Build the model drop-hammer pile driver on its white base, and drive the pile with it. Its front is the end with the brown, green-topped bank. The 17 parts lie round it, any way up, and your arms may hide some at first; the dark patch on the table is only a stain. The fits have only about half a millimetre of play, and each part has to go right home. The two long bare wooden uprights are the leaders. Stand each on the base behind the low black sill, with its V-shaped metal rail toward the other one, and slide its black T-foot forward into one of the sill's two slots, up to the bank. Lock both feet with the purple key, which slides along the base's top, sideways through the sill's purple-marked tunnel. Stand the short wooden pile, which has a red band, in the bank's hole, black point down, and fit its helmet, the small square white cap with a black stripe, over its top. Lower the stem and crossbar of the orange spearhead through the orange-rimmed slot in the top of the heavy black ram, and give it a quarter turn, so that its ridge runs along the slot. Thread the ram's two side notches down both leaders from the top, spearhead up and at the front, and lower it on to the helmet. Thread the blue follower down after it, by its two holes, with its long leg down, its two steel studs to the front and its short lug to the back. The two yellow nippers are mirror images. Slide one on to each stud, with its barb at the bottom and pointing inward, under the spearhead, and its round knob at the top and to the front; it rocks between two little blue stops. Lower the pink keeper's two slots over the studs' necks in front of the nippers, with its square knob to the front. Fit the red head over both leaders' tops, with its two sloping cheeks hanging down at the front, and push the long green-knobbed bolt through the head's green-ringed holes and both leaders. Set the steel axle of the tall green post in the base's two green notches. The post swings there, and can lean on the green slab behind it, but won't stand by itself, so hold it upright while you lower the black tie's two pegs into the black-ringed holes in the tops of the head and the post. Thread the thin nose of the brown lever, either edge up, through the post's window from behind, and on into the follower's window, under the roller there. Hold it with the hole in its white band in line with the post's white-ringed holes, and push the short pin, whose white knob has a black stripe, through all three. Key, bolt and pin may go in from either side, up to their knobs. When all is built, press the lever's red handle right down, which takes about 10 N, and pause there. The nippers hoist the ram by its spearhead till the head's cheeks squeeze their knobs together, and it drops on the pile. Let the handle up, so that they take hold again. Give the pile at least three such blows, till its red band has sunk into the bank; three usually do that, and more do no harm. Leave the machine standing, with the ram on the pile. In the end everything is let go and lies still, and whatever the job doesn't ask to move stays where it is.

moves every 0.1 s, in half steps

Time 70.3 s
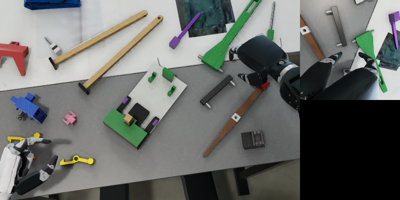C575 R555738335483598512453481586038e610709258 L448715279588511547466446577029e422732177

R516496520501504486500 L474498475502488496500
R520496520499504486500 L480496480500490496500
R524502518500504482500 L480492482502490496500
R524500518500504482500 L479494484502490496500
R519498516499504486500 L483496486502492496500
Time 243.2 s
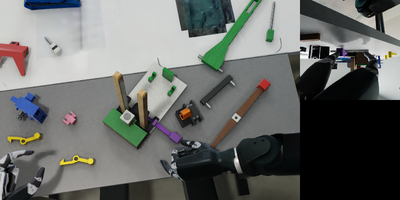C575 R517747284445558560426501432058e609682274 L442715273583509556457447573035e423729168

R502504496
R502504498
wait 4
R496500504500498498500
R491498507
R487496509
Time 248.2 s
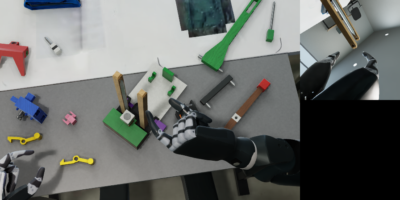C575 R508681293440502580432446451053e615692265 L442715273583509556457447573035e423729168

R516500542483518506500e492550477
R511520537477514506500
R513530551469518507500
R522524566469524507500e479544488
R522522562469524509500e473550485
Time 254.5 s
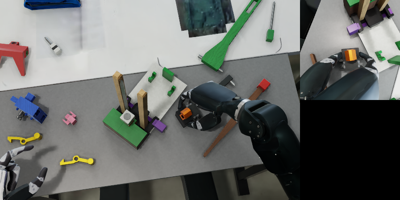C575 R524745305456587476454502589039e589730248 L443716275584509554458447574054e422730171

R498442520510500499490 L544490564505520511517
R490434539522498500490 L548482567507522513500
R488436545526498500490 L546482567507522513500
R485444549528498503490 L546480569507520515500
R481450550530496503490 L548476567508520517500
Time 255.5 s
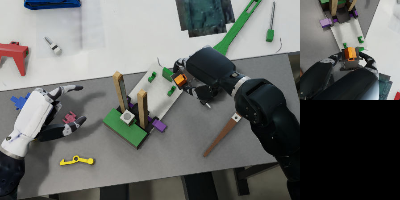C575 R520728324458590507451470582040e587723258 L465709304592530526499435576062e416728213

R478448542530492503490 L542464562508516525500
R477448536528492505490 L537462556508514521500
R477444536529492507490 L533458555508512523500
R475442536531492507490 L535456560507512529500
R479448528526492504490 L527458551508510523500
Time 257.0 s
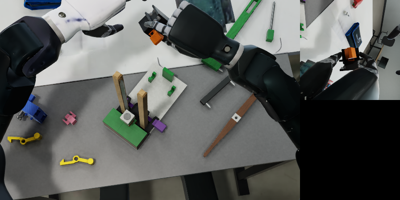C575 R504694338434558547444420520040e589708272 L492675337552583520564446555062e424681268

R508432505524490506490 L543470512510506517500e522446524
R513442511516498505490 L521492508505502509500
R504462502510496505490e519462514 L509506507
R498466496510494505490e521460514 L507512507
R508460505512498503490 L510514505
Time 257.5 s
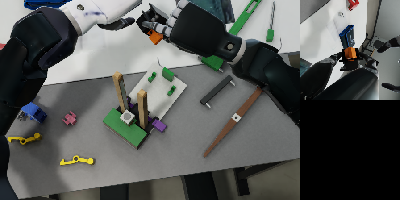C575 R504689337429552547444417507040e594699275 L498672339546586522570449551062e427675271

R511454509509500507490 L508512505
R506466505506500505490 L504508502e496492500
R500476500e509478507 L502504502e494490499
R500478500e509480507
R504472502506500505490 L498494502
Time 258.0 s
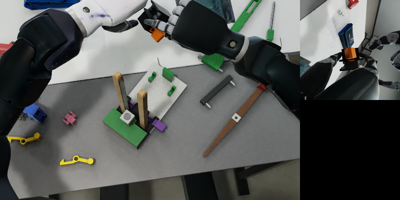C575 R505687337428551548445417506040e595696276 L499675339545586522570450550062e427675272

R504468504505502507490 L498494502
R498484500
R498496498
hold
hold
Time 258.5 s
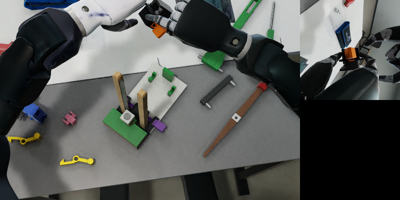C575 R505684338428549549446416505040e595696276 L499674340546586522570450551062e427675272

hold
hold
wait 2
L502506498502502498500
L504512496506504497500
L502512496
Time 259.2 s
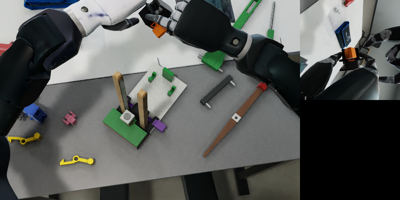C575 R505684338428549549446416505040e595696276 L499674340548584523569447549062e427675271

L502520498502502498500
L504518498506504499500
L504516496e488500495
L504518496504504498500e486498495
L502520496504504498500
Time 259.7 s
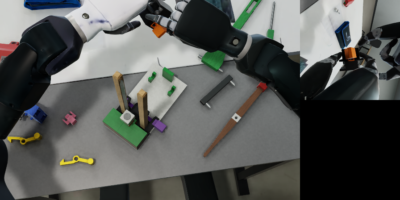C575 R505684338428549549446416505040e595696276 L500677340550583526569444546062e426677270

L502514496
L504516498
L508518499502502500500
L510520499
L506520499e494494497
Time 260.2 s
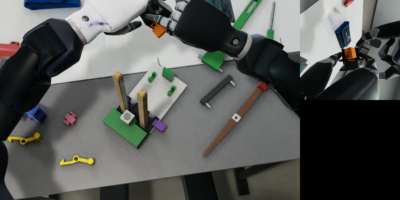C575 R505684338428549549446416505040e595696276 L501679340553581527568441544062e425678270

L508518499e494490499
L508518503
L508510505
L508510503
L506508501
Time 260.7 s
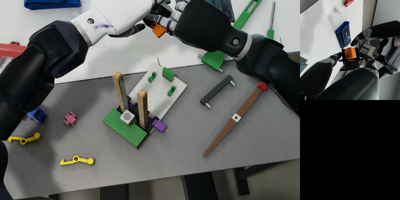C575 R505684338428549549446416505040e595696276 L502681340552581527568441544062e425678270

L504506500
L502506500e496494500
L502506498e496494500
L500504498
hold
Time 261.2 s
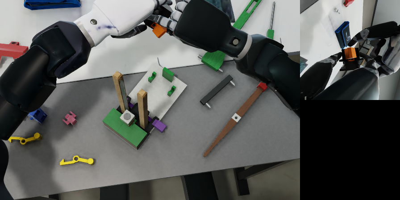C575 R505684338428549549446416505040e595696276 L503683340552581526569442543062e426677270

hold
L500500500502500500460
L500500500502500500460
L500500500500500500460
L500502500500500500460
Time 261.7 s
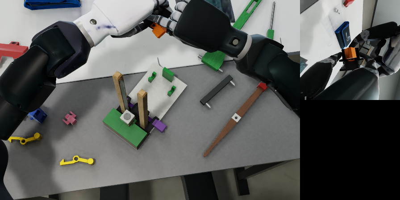C575 R505684338428549549446416504040e595696276 L503682341552581527569442543049e426677270

L498502502500500500460
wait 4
R500500500500500500523
R500500500500500500523
R500500500500500500517
R500504502498500498505
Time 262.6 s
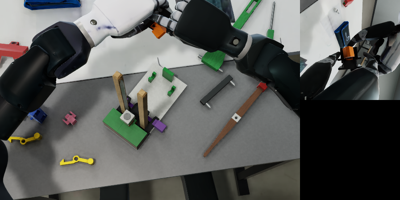C575 R505683338427548549447415504054e595696276 L503683341552581527569442543050e425677270

R500504502
hold
hold
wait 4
R515490489 L502498498
R530480477500500502500 L504500498
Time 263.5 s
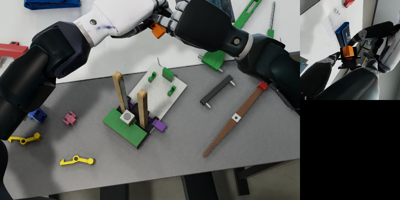C575 R505683337428549548446416505054e596695277 L503683341552581526569442543050e425677270

R547486466495500508500 L502500500
R556506461487502511500e572488465
R554534463477502514500e568496458 L502494500
R555542471474504516500 L502494500e494482501
R555538475472504521500 L502494500e492480501
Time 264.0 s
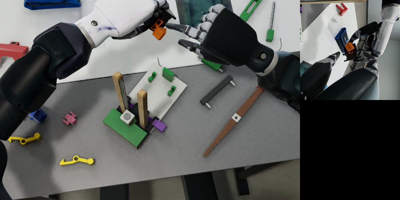C575 R515679329421544542458410514054e608694270 L503684340552582526569442544050e425677270

R549546468470504523500 L500490500
R552550465472504523500e543526446 L494484499493496493490
R554550463472504523500e546522442 L488482497483494486490
R562548464472504521500 L483480492475492484490
R564544462470506523500 L479478490469490483490
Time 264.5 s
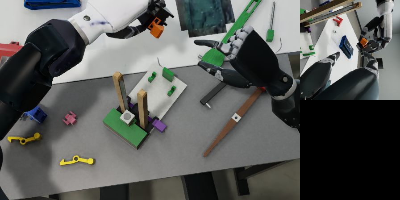C575 R528685320411531534483409538054e618701257 L501681339558580517562444554050e424675270

R564548458470506521500 L479480486467492483490
R565550454472506521500 L483480484469494483490
R547542468481506512500 L489486489481496488490
R543548466479506510500 L489490487481498490490
R548548460475506514500e534502441 L488492479471500487490
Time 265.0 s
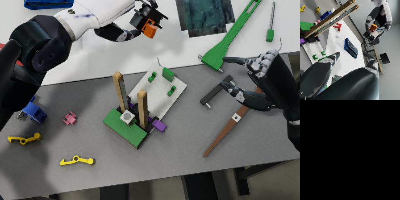C575 R541691312409522534500416554054e625705243 L498677335567574500554451569050e421674269

R541546466479506510500e529498450 L490494483477498490490
R542550464479506508500 L488496483479498492490
R546546456475508512500 L488498473473500491490
R542546458477506510500 L488498477477500492490
R545548454477508510500 L488498477477502492490
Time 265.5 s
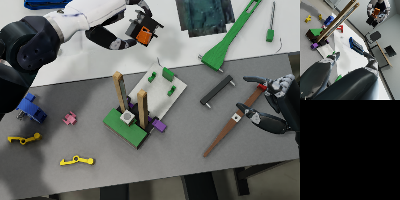C575 R550699305408518536512427567054e632704231 L496674329573567486550462578050e419674267

R549546450475510512500 L489500471473504491490
R545544450477508510500 L489502471474502494490
R545544446477508510500 L489498469474502494490
R550540442475508510500 L489496463471506491490
R541538446477508508500 L489496469475506492490
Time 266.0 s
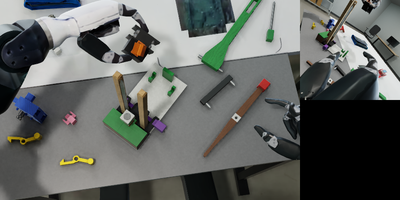C575 R561706294410514540525441577054e637701217 L494673321576557468552477582050e416673266

R535532451482508504500 L487494465473506491490
R533528453483506506500 L486490453465508489490e473484485
R521520466488502503500 L485486446463510488490e471478483
R510516483492502499500e501502472 L482488452469510493490
R501508492e496510482 L487492469478506496490
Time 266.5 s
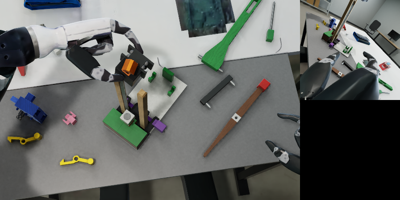C575 R567708288411515543529447580054e639698209 L491669310577538449557493582050e412671263

R499510492 L492494473482506494490
R497512492 L493496471482506494490e481478488
R497508494 L492498473482506494490e479474486
R498504498 L490502483486504499490
R498504498 L495500491492502499490
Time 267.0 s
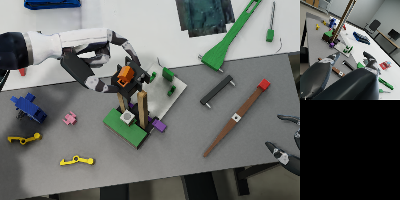C575 R566709287411515543529448580054e639699208 L490667304576528441561499579050e409668261

L496508496
L498516498e489480493
L498522498e487480491
Re495510491 L496522500496498502490
Re493512489 L496516498
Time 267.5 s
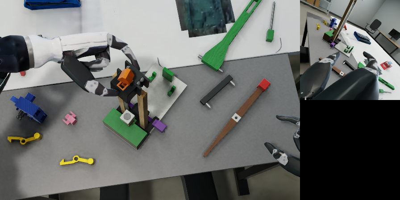C575 R566710287411516542529449581054e638699207 L490669303575528441562500579050e407666260

L498512498
L498510500
L498508500
L498506500
L498504500
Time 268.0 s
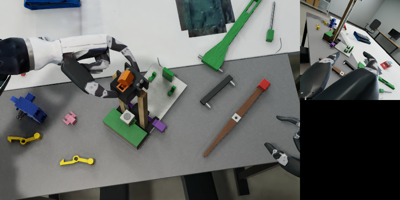C575 R566710287411515542530449581054e638700206 L489671303576527441562501579050e407667259

hold
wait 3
L498500500
L498502500502498498490
hold
L498502500502498498490e493488493
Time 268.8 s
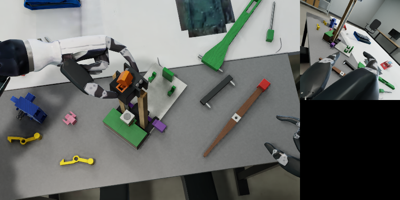C575 R566710287411516542529449581054e638700206 L489671303577526441561500579050e406667259

Le491484493
L496500500504498500490
L498498500
L498500500502498496490
hold
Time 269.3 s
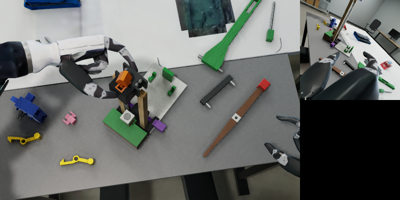C575 R566710287411516542529449581054e638700206 L489671303577526443560498580050e405665258

L496502500502498498490e491492493
L496500500504496498490e491488491
hold
L498500498504498498490
hold
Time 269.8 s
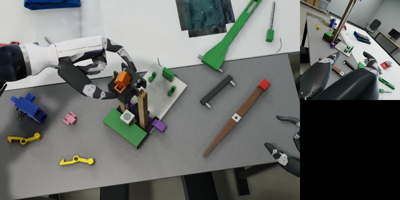C575 R566710287411516542529449581054e638700206 L488671303579526444558496581050e404665257

L498502500502498496490
L496504502
L496504500502496498490
L498504500
L498506500
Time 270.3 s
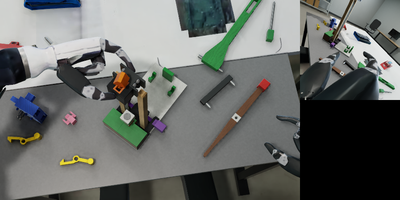C575 R566710287411516542529449581054e638700206 L488672303580526446557494582050e403665256

L498508500
L500510500
L500514502
L500516502
L500520502
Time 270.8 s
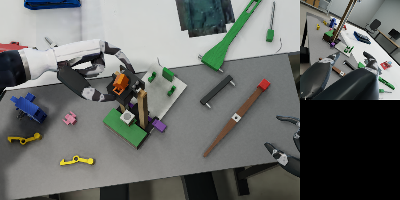C575 R566710287411516542529449581054e638700206 L488673303580526446557494582050e403666255

L500520502
L500518502
L500518502
L502518502
L502518502
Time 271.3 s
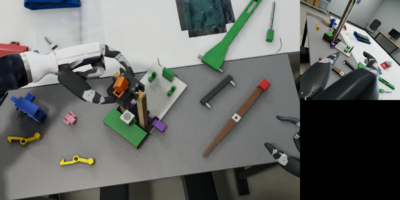C575 R566710287411516542529449581054e638700206 L487677302580526446557494582050e402668255

L502512502
L500508502
L500504502
L500504502
L500504502
L500504502
hold
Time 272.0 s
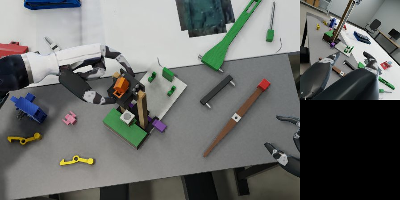C575 R566710287411516542529449581054e638700206 L487678303580526446557494582050e403669255

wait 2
L500520500
L500538500
L500552500500500498490
L500556500
L500554498
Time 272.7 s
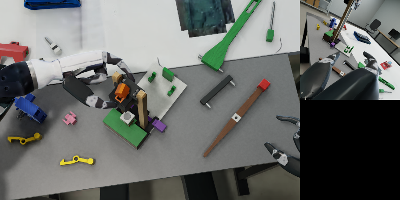C575 R566710287411516542529449581054e638700206 L487686303580527447557492582050e403674254

L502552498
L502552498
L500554498
L500552498
L500552500498498500490
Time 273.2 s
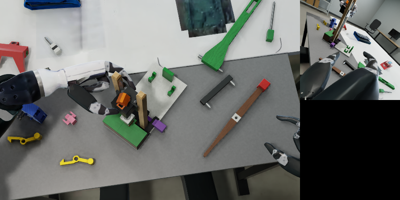C575 R566710287411516542529449581054e638700206 L487698303580527447557492582050e404681254

L502550500e511546491
L502550498e513550491
L502530496
L502528496
L502526498
